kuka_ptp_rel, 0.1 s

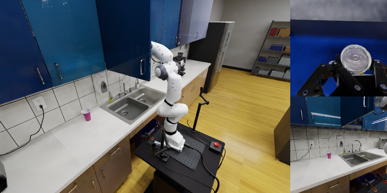R joints -50 7 32 -68 18 126 152, 694 -205 722, 83 1 -56, 3 -100 2, 58. Camera -358 853 977, 52 -69 -51, -80 -60 0

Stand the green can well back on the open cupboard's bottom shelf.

PTP_REL {A1 -0.04, A2 -0.08, A3 0.00, A4 -0.16, A5 0.06, A6 0.13, A7 -0.11}
GRIP(25.6)
